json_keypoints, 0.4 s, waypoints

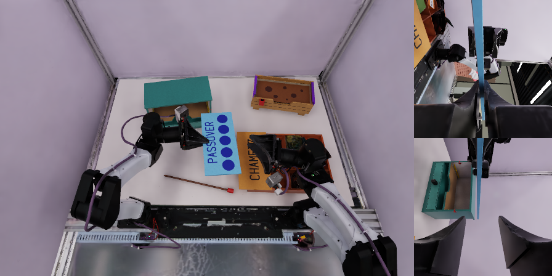R 208 -105 262, 17 99 -1, 2 1 100, 53. L 221 55 259, 9 -100 -3, 8 -2 100, 6. Camera -159 29 954, 49 3 -87, 1 -100 -2
{"right": {"points": [188.3, -223.2, 263.7, 207.4, -105.2, 226.1, 208.9, -104.6, 298.6]}, "left": {"points": [209.6, 174.7, 262.1, 221.8, 55.0, 271.5, 219.6, 55.6, 245.6]}}

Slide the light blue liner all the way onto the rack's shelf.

{"right": {"points": [187.3, -221.4, 263.6, 207.7, -103.2, 227.6, 207.4, -103.1, 299.7]}, "left": {"points": [211.1, 167.8, 263.3, 212.9, 47.8, 272.9, 212.6, 47.8, 252.9]}}
